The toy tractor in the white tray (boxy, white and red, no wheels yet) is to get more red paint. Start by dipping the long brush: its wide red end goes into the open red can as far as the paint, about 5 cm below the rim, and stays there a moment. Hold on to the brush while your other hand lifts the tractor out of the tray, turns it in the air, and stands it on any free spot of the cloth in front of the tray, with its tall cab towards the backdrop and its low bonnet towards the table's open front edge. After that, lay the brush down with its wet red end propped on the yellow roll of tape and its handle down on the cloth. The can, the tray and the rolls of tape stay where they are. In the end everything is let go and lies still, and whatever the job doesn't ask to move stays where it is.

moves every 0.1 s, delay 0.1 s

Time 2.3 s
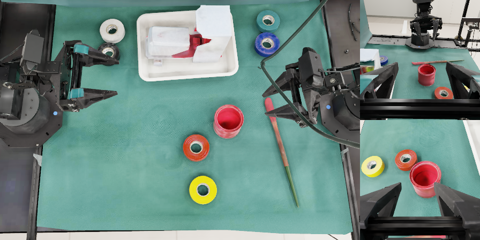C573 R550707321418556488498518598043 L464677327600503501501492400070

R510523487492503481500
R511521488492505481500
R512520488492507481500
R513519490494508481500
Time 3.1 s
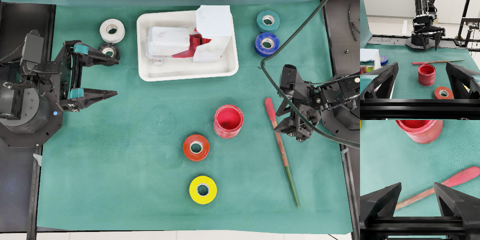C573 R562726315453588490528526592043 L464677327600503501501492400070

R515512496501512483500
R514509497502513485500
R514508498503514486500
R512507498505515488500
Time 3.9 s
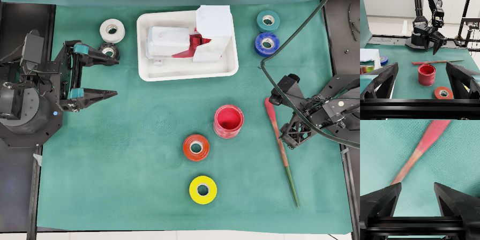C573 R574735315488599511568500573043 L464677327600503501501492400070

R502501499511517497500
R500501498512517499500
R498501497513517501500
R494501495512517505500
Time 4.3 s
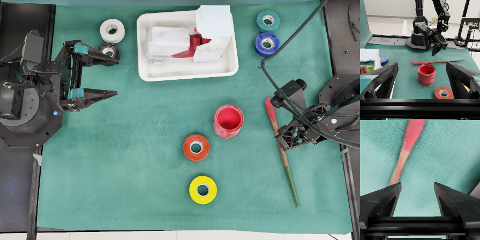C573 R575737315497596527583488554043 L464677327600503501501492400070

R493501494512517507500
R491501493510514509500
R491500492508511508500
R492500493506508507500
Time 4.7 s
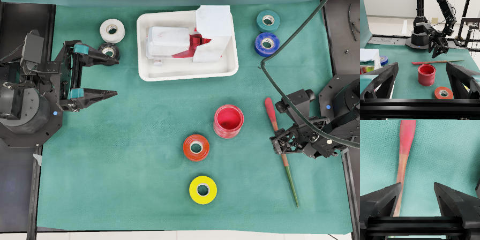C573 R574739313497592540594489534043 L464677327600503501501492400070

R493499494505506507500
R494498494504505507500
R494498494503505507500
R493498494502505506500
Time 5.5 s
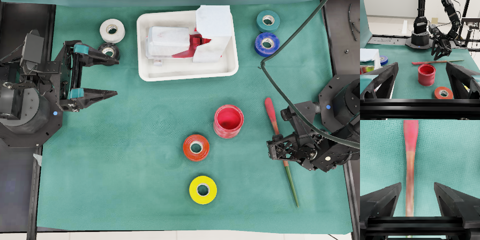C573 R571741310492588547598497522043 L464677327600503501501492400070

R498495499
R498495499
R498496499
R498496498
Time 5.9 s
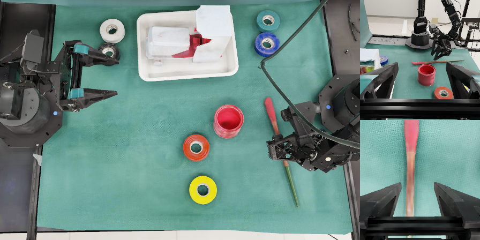C573 R571741310492588547598497522043 L464677327600503501501492400070

R500498500
hold
hold
hold
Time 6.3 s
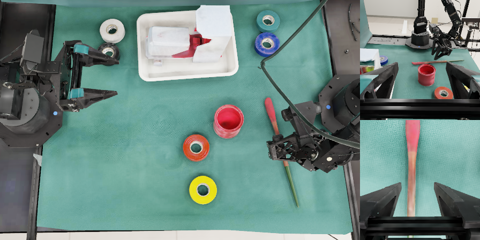C573 R571740310491588547598498522043 L464677327600503501501492400070

hold
R497502500500501500500
R495505500
R494510499500502500500
R494513500
R496512501
R496511501
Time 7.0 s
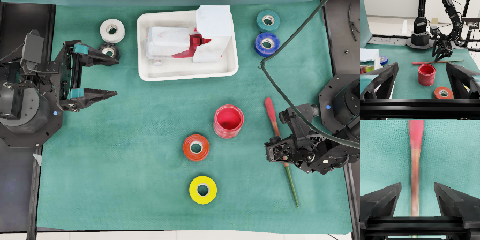C573 R569742309491588547598499521043 L464677327600503501501492400070

R497509502500502499500
R498509502
R499509502
R499510502
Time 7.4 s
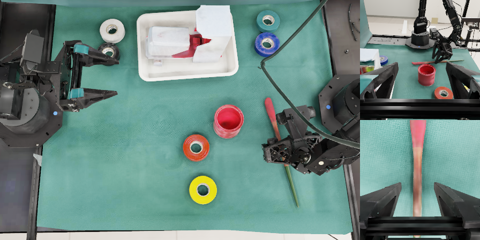C573 R568745309491588547598499521043 L464677327600503501501492400070

R499507502
R500504503
R501503504
R501503504
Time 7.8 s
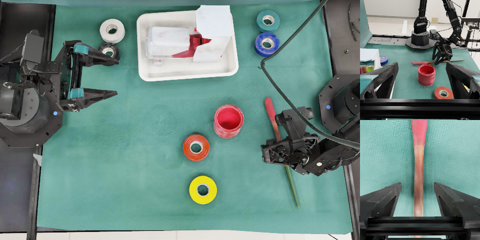C573 R568746308491588547598499521043 L464677327600503501501492400070

R501503504
R501502503
R501502503
R501501502
R501501501
hold
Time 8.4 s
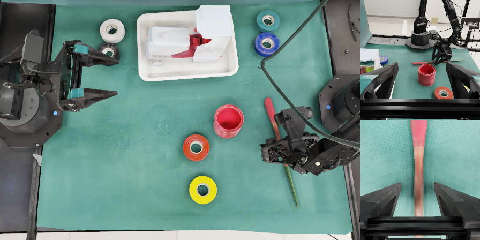C573 R568747309492588547598499520043 L464677327600503501501492400070

hold
R501500501500500500460
R501500501500500500460
R501501500500500500472
R501500500500500500488
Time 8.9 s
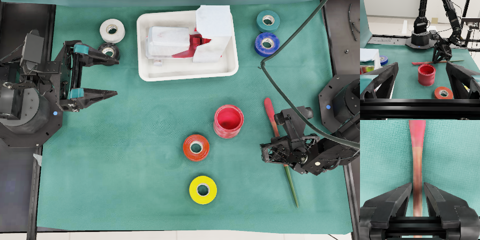C573 R568747309492588547598499520014 L464677327600503501501492400070

R501500501500500500488
R501500500500500500488
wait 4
R500494500
R500487500
R500468500498499499490
R500453499496497498490
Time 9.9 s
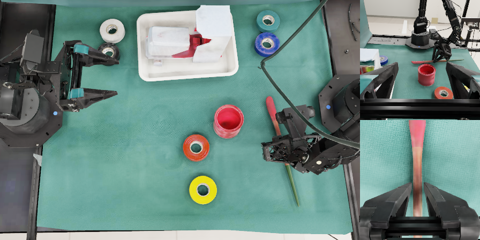C573 R569745310493588547598497519014 L464677327600503501501492400070

R497440497490495496490
R495434495485493495490
R491437493482493494490
R488442492481492493490
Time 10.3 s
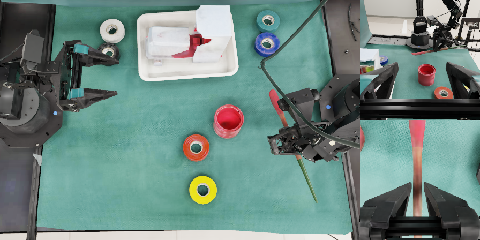C573 R570726310498593537596492527014 L464677327600503501501492400070

R484451491480492492490
R481456492480492492490
R478463492480491492490
R475468492481491493490
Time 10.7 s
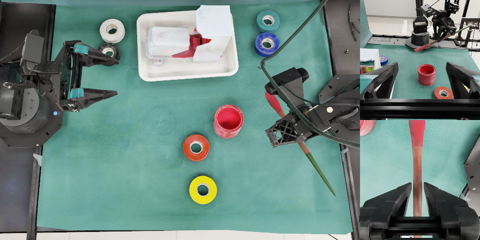C573 R566711308508598515591486540014 L464677327600503501501492400070

R472473493481491493490
R472475494481491492490
R471477496480491492490
R470478497480491492490
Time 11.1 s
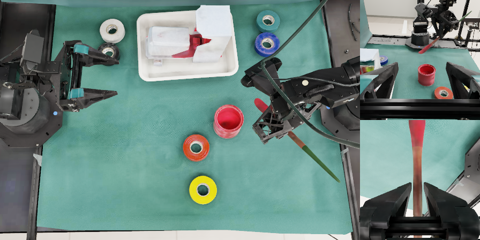C573 R559704306521598495583485553014 L464677327600503501501492400070

R470481499481491493490
R470482501481491493490
R472485504481491493490
R475486505482491493490
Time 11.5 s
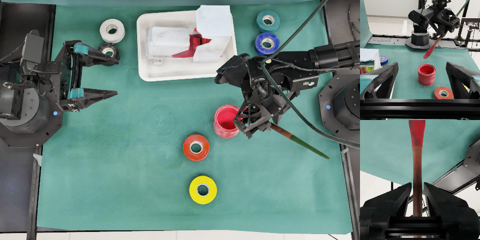C573 R551699306535591477575488565014 L464677327600503501501492400070

R481489504487494496490
R485490504488495498490
R486491504489495499490
R487492505490495499490
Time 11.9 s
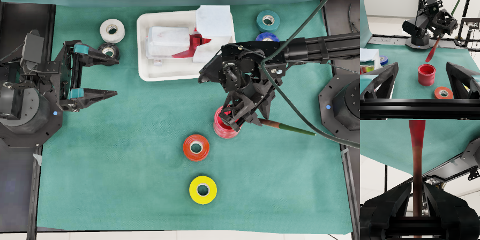C573 R546698308546582466569491572014 L464677327600503501501492400070

R488492506491496499490
R490492503493497500490
R491492503493497501490
R492493504493496501490
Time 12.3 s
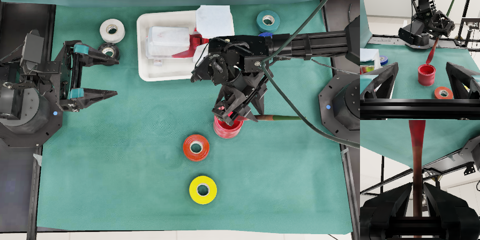C573 R544698311551576461566494575014 L464677327600503501501492400070

R492493505493496501490
R493493504495498501490
R494493501497499502490
R494493499498499503490
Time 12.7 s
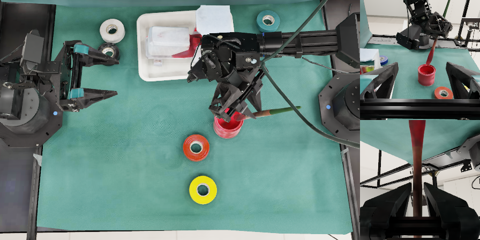C573 R543698313555573458563496577014 L464677327600503501501492400070

R495493498498499504490
R495492498498499504490
R495493498498499504490
R497494499499499503490
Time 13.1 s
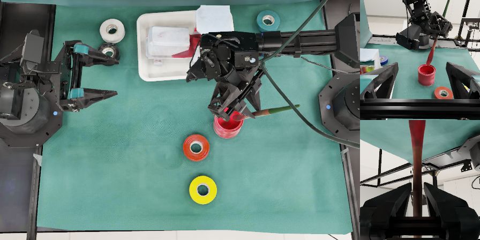C573 R542697312554572458563498577014 L464677327600503501501492400070

R498496499
R499497500
R500497499
hold
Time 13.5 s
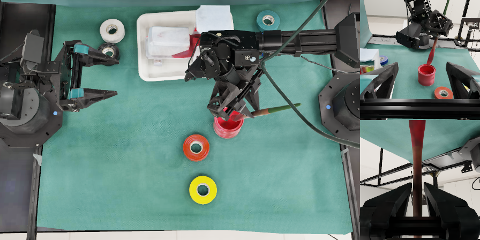C573 R541696312553573458563499578013 L464677327600503501501492400070

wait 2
R500505500
R500510500
R499521501
R501529501
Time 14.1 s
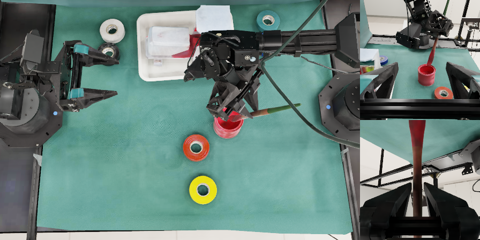C573 R541697312552574457563501578013 L464677327600503501501492400070

R502527501
R502526501
R502525502
R502524502
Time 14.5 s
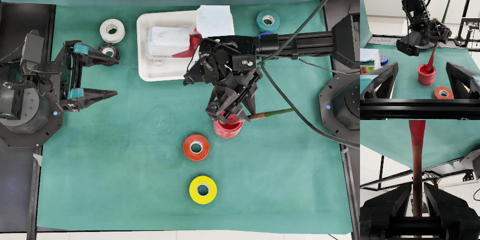C573 R540704312551575457563502578013 L464677327600503501501492400070

R502522502
R502519502500501497490
R502517502
R503516502
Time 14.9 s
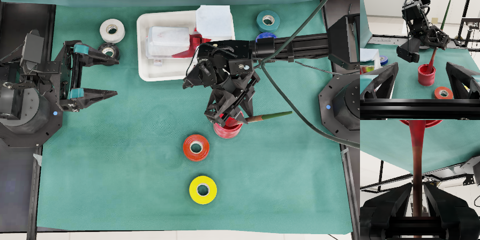C573 R540709312551574457562502578013 L464677327600503501501492400070

R502515503
R503515502
R503514502
R504511503
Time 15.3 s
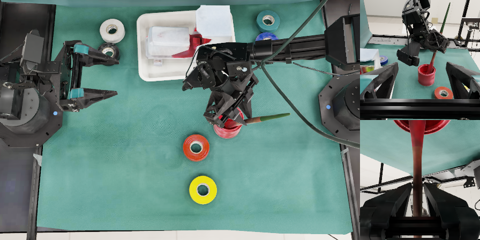C573 R540712312551574457563502578013 L464677327600503501501492400070

R503508502
R503507503
R503507502
R503507502
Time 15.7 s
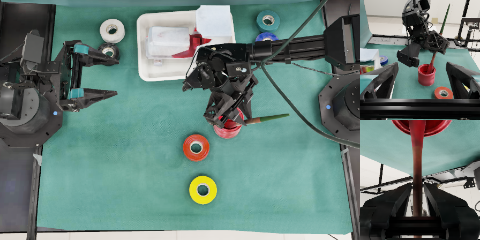C573 R540713312552574457563502578013 L464677327600503501501492400070

R503506502
R502505502
R502504502
R501504502
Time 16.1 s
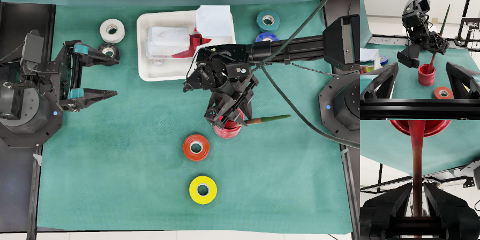C573 R540713312553573457562501578013 L464677327600503501501492400070

R501503502
R501503502
R501504502
R501503502
R501503502
R501503502
R499494502 L503503502501499503500
R499485502 L505507503501499506500
R497471502 L509511506502498510500
R495459500 L511511507503498512500
R495452499 L512511508503498514500
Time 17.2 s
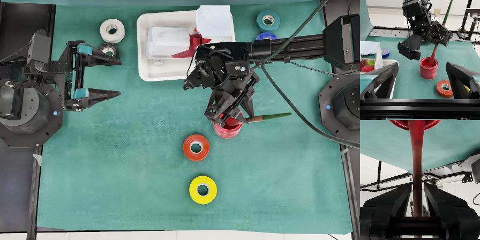C573 R541709313555572457563498578013 L466680328599512503503493400070

R499450493502498508490 L512514509503498516500
R504450488504496512490 L513516511504498518500
R505461487504496512490 L510510508503498513500
R507475479505494515490 L510510510502498514500
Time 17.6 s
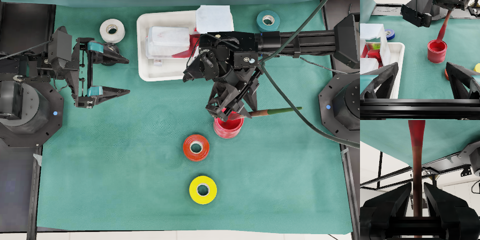C573 R541696312552576460562500579013 L469687332595531506507497400070

R507485475507493518490 L510512512503498517500
R508493467508491521490 L511514516503498520500
R509500463508490521490 L511514517503498521500
R506506462508491521490 L511512517501498521500
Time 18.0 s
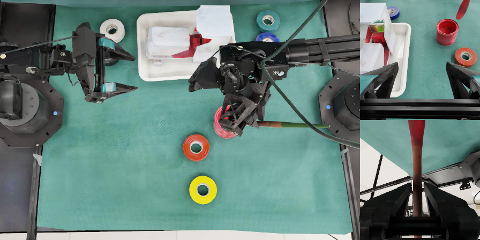C573 R543693304538587470554505584013 L473693337585552510510502401070

R504509463508491521490 L510511518501498521500
R502513463508491521490 L510508520501499521500
R501516462508491521490 L511507521500499521500
R499518463508491521490 L513506524499500521500
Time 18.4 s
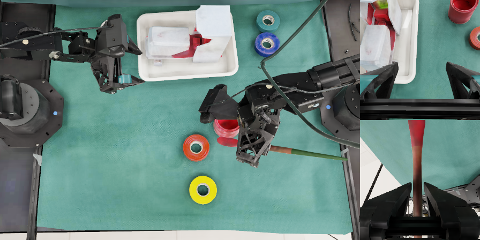C573 R544699292519597482543508590013 L476699344567573512512505401070

R499520464508491521490 L515506526498500521500
R499512476505494514490 L511501518499500513500
R498510480504495513490 L513502520498500511500
R497513482504495514490 L518503524498502511500
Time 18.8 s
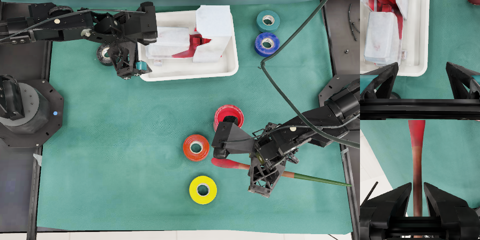C573 R545706281501600492533508594013 L479703352548587510511505401070

R497513481504495514490 L518504527497501511500
R498513479504493514490 L519505528497501508500
R497514481505494514490 L521508528498501506500
R497517483505494515490 L522510530498501505500
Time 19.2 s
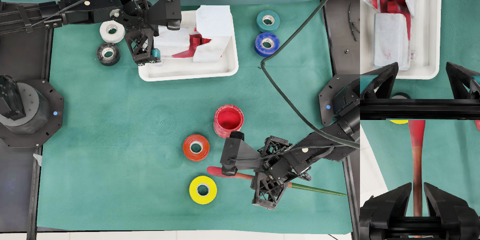C573 R544712276487599497527507596013 L485709361535594506509503400070

R498512487503495510490 L515503520
R497513489504495510490 L514504519499501501500
R496516491504495511490 L517506521
R497518489504494511490 L517509523499501499500
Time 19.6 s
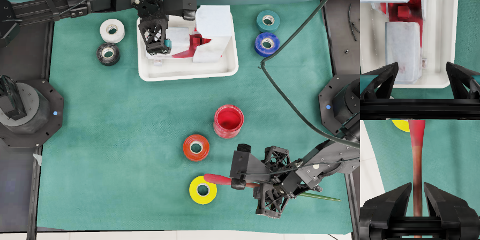C573 R543717273474597500521505598013 L490715370529596503508501400070

R499515489504494509490 L514504520
R499515492504495510490 L512500516
R499516494504495510490 L512498513
R499515494504494510490 L511497510
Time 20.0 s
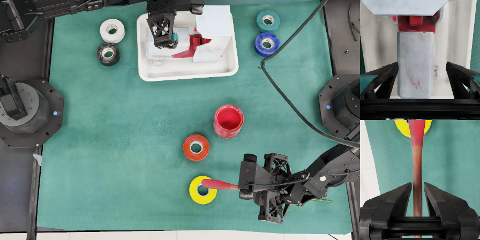C573 R542723271463593503516503599013 L494721377528596502508500400070

R499513495504495508490 L509495509
R499510495503495507490 L507492508
R500508496502496506490 L506490504
R499508496502496506490 L504487502
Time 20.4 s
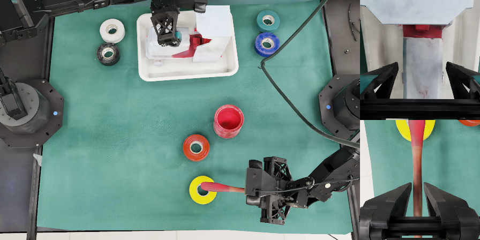C573 R542728271455589505512500599013 L495724380528596502508499400070

R500508497502496505490 L504487501
R501508497502496505490 L503487500
R501506497502497504490 L503487500
R501503496501497503490 L503487500
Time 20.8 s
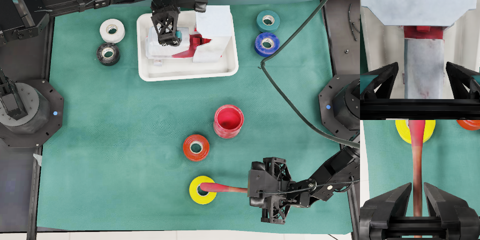C573 R541730271450586506510499600013 L495724380528596502508499400070

R501501495 L503487500
R501500496 L503487500
R501500496 L501491500
R502501496 L500495500
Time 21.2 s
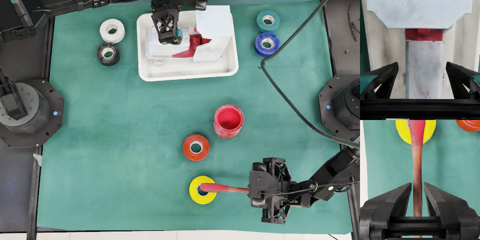C573 R541731271448585506508498600013 L496721380530595502508500400070

R501500496
R501500497
hold
hold
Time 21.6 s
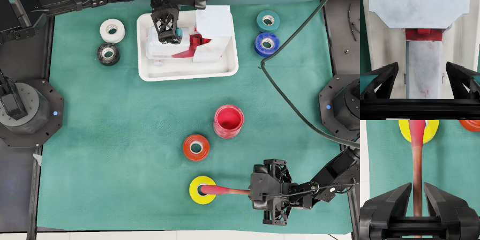C573 R542731270448585505507498600013 L496721380530595502507500400070

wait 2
L500504498500501501500
L500508496
L501518495
L502526496
L500528495
L499528494498501503500
L499527495499501503500
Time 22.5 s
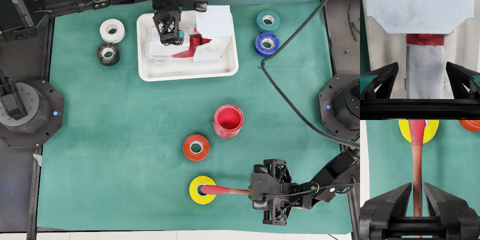C573 R542731270448585505507498600013 L498723381532595504507501400070

L498528496498501503500
L498526495499501503500
L497524496499501503500
L496523497499500503500
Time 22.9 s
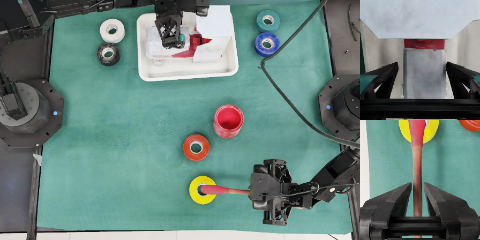C573 R542731270448585505507498600013 L499728380532595503507501400070

L497522496499500503500
L496523496498501503500
L496521496498501503500
L495518496498500503500
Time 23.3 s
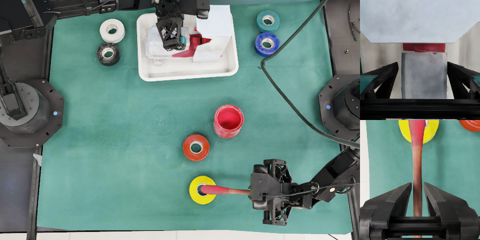C573 R542731270448585505507498600013 L500731380533594503506501400070

L495516496499500503500
L495515496499500503500
L494514496498500504500
L494514496498500504500
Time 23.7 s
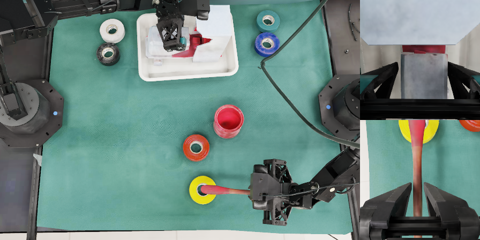C573 R542731270448585505507498600013 L500732380533594503506501400070

L495513496499500503500
L496510497
L497507498
L499503498
